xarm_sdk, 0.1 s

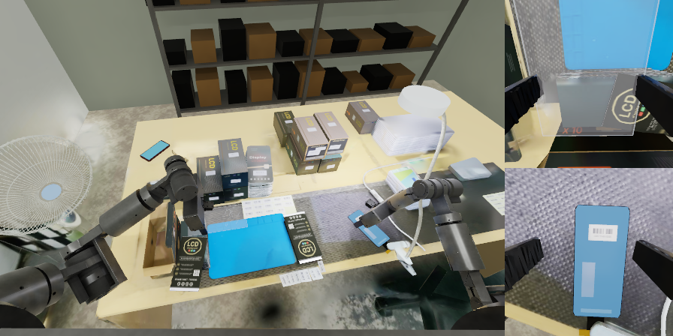R 557 -452 52, 24 15 -96, 54 -84 0, 88. L 507 171 124, 2 -11 -99, -98 -18 0, 88. Base. Camera 62 -4 891, 68 0 -74, 0 -100 0
right.set_servo_cartesian([557.3, -452.2, 52.2, -180.0, -16.3, 32.5])
right.set_gripper_position(781)
left.set_servo_cartesian([507.3, 170.6, 123.5, 179.9, -6.2, -79.9])
left.set_gripper_position(782)
base.move(0.0, 0.0, 0.0)

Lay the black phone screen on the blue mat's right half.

right.set_servo_cartesian([556.6, -471.7, 44.5, -180.0, -16.3, 32.5])
right.set_gripper_position(759)
left.set_servo_cartesian([507.2, 170.7, 123.6, 179.9, -6.2, -79.9])
left.set_gripper_position(723)
base.move(0.0, -0.2, 0.0)
